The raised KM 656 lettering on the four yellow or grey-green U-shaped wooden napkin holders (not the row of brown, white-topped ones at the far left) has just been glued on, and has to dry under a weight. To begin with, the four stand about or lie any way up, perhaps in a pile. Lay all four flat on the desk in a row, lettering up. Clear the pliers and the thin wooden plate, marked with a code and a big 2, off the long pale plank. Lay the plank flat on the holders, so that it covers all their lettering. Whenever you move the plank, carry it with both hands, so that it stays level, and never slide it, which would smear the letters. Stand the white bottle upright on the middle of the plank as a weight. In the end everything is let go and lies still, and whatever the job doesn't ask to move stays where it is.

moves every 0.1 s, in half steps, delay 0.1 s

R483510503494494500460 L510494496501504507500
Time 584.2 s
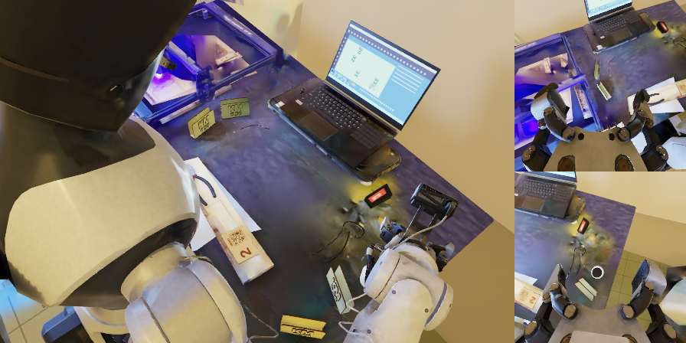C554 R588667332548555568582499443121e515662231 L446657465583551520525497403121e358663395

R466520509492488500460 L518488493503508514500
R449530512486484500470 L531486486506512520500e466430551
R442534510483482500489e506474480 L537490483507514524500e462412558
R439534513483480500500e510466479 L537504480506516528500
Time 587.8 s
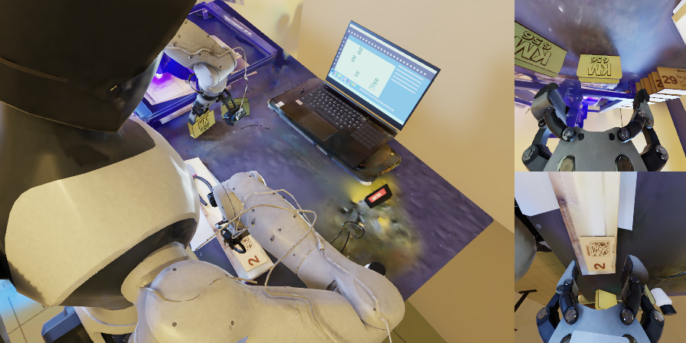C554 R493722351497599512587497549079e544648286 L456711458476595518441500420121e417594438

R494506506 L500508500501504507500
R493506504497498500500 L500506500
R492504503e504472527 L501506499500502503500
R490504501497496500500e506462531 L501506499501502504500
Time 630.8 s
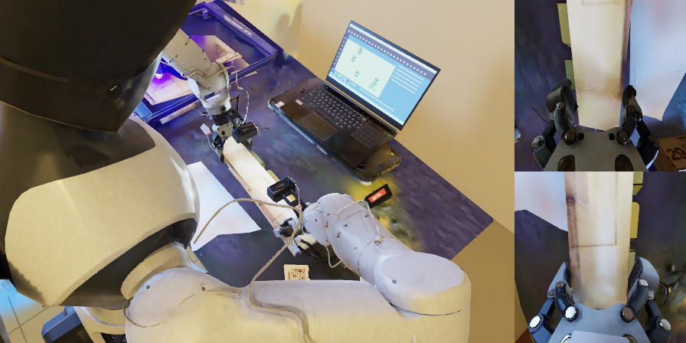C554 R523719365468582548582499557105e551609276 L486719417528584453418496443085e422597437

R525528508e503530508 L524526504
R507534501 L508530497
R499528499 L500526494
R500520500 L500516497
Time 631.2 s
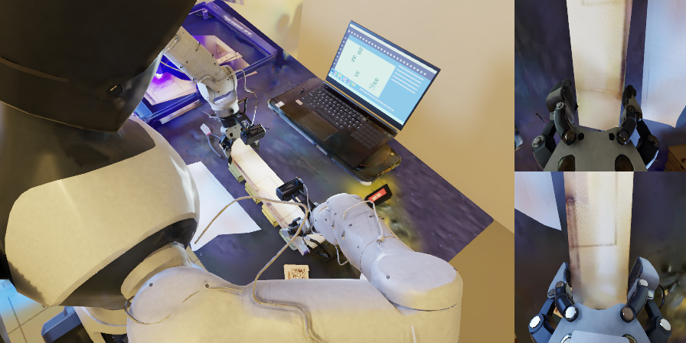C554 R529723368469582548582498557105e552614278 L491723420528584454418496443085e427602436

R503510500499498499516 L503508497499500499519
R503506500499498499516 L503502497499500499519
R497504497499498499512 L501500499500502500514e510496496
R493504496 Le510496496
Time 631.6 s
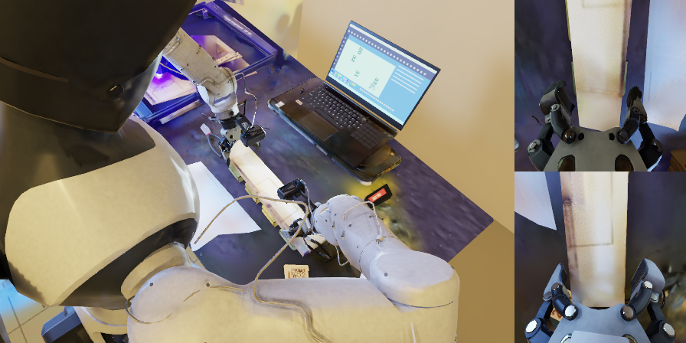C554 R530725369470582548583498556118e552615279 L491725419529583453418496443102e428604436

R491504494
R493506493
R494506494
R497474494 L499482499
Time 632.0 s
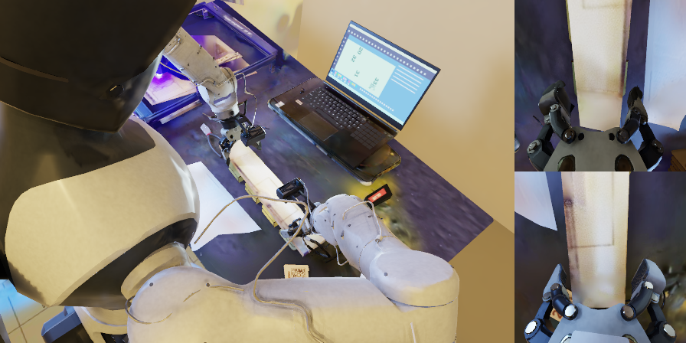C554 R529725369469582548582498557119e551614279 L492725419529584453418497443103e428603436

R499442496 L499462499
R504410501 L493446510
R506396500e495466445 L483444520
R523420483503514500465e494484426 L479454524
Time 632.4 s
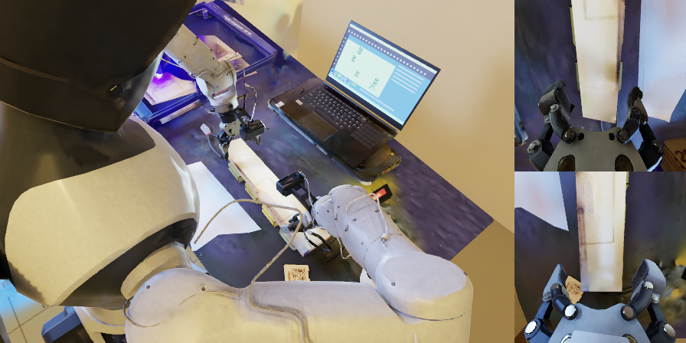C554 R529716367469583546582499557119e551609276 L491719419528584453417496444103e426598436

R538452467503528500465 L477462523
R545482452500534500476 L477466520
R545492452501536501494 L479466521
R545498449501538501500 L479466521
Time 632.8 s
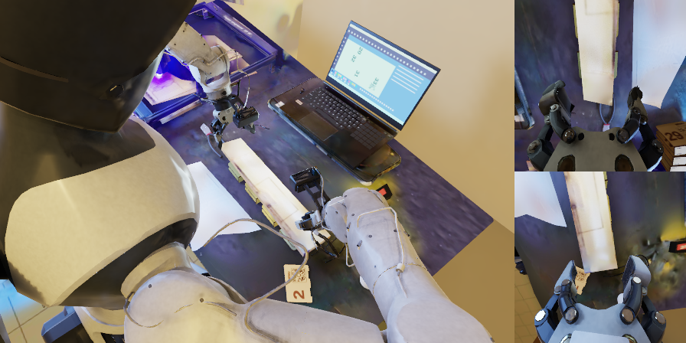C554 R537705361479583552591498541085e549607259 L486710425528584453417496444103e419592436

R544498447500538500500 L479466521
R542498449499536501500e474528427 L480466520
R544498450501536501500e471532429 L480466520
R544498450501538501500 L479466521
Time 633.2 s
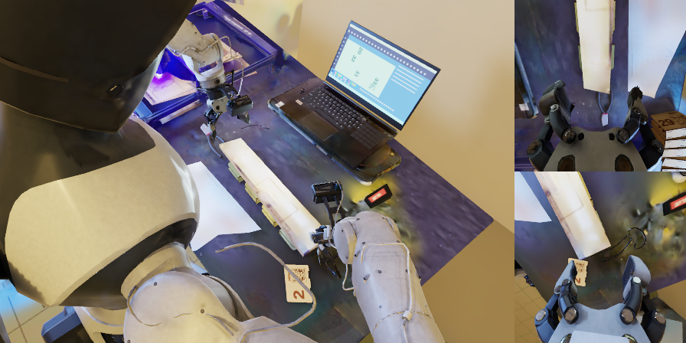C554 R548704350493583556599498515085e545611245 L482703429528584453417496444103e413588436

R541498447500538500500 L479466521
R542498452501538501500 L479466521
R544500450501536501500 L480466520
R544500447500536500500 L489478511e501476490
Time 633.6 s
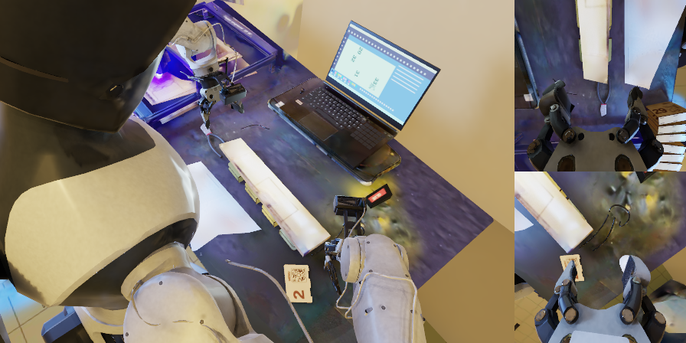C554 R559704340509583556599498487085e538615233 L477697433528584453417496444103e407585436

R542502449500538500500 L497492503e517478489
R524502470500522500500
R520504474501518501500
R527506470501522501500
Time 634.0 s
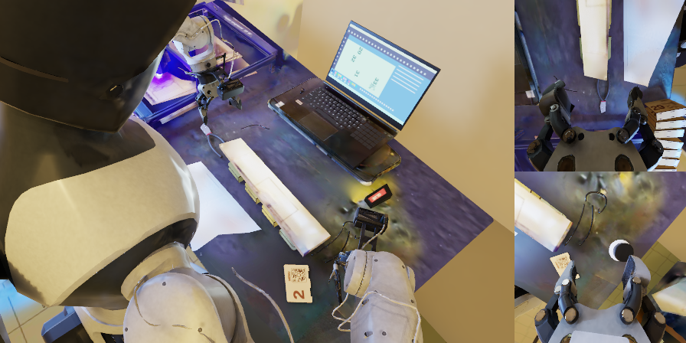C554 R566704331519583553595498468085e533619227 L476695435528584453418496444103e408583434

R527508467500524500500 Le517488491
R515506482500514500500 Le521486490
R507510487500510500500
R510514487500512500500
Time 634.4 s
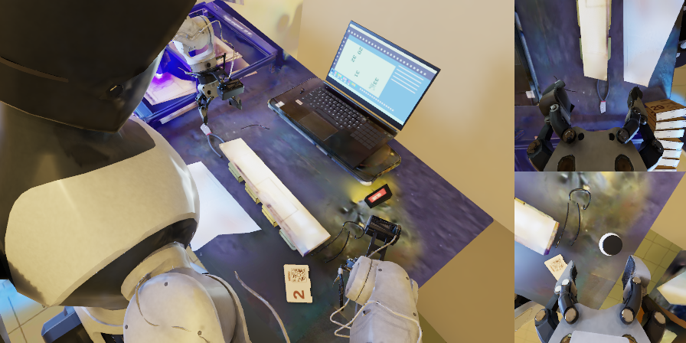C554 R571705326526582550590498456085e531621224 L476695434528584453417496444103e410581434

R508516486500512503500
R507514487499510501500
R508512489500508500500 Le521486490
R506510491500506500500 Le524486490
